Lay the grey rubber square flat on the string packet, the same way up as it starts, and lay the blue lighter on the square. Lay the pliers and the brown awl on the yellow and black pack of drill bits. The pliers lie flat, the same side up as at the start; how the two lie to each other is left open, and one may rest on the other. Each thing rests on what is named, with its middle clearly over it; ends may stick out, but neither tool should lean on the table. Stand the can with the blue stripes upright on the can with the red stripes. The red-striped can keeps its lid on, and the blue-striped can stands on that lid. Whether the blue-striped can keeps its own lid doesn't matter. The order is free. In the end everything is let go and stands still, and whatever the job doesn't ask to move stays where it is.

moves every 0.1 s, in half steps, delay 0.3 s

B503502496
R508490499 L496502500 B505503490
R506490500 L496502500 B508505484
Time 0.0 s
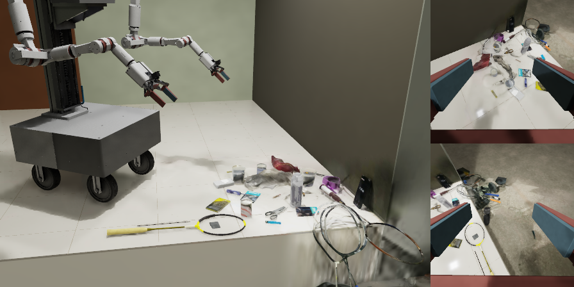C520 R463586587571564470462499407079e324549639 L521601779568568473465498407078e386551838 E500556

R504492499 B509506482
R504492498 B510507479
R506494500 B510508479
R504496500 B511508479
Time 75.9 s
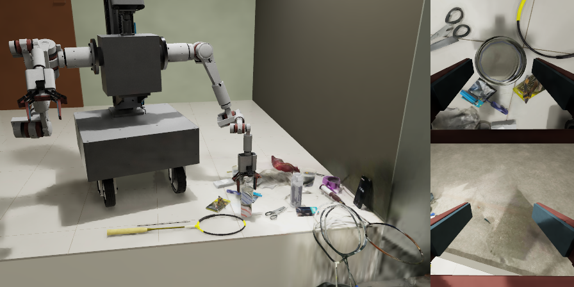C520 R371585531530563429408499461079e330615612 L541714665501600500404501471077e532643751 E500556

L500472500
L501472498
L501472498
L501472498
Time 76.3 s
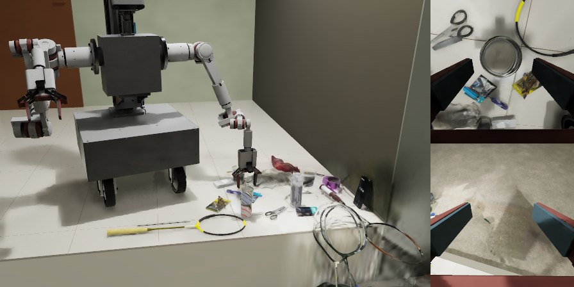C520 R371585531530563429408499461079e330615612 L541709665501600500404501471077e533642750 E500556

L501480498
L501480498
L500474500
L499472497
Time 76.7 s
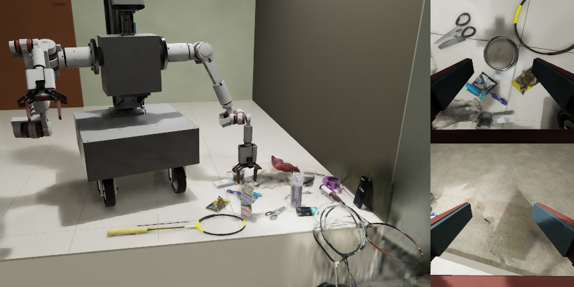C520 R371585531530563429408499461079e330615612 L541703665501600500404501471077e534641749 E500556

L501480498
L501490498
hold
hold
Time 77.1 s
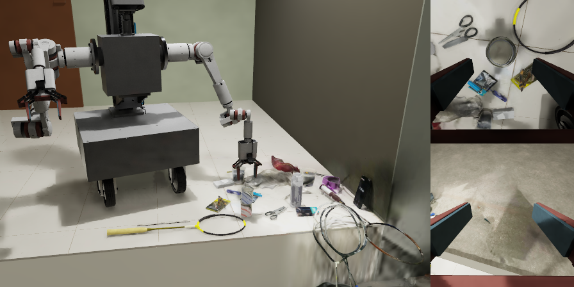C520 R371585531530563429408499461079e330615612 L541698665501600500404501471077e535640748 E500556

hold
hold
hold
hold
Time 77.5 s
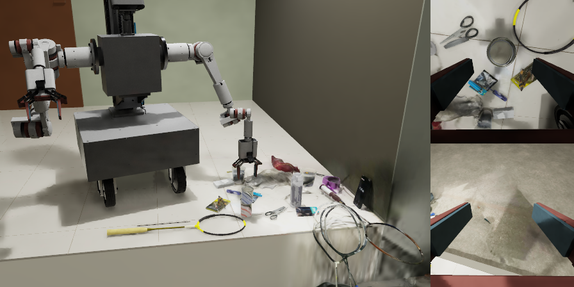C520 R371585531530563429408499461079e330615612 L541697664501600500404501471077e535640748 E500556

hold
hold
hold
hold
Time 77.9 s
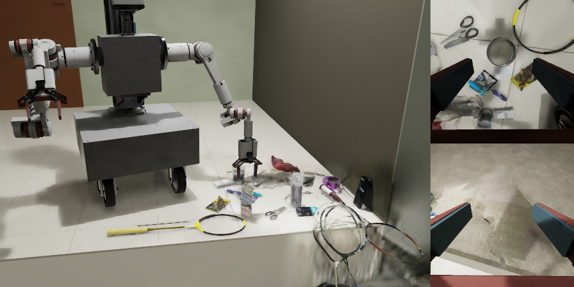C520 R371585531530563429408499461079e330615612 L541697664501600500404501471077e535640748 E500556

hold
hold
hold
hold
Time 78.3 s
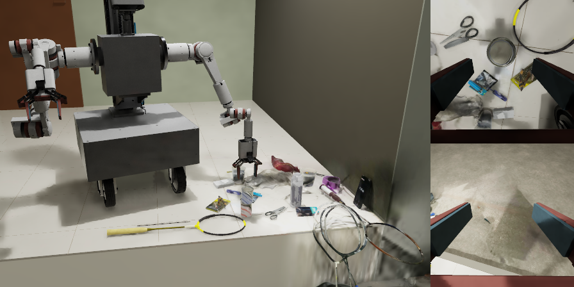C520 R371585531530563429408499461079e330615612 L541697664501600500404501471077e535640748 E500556

done
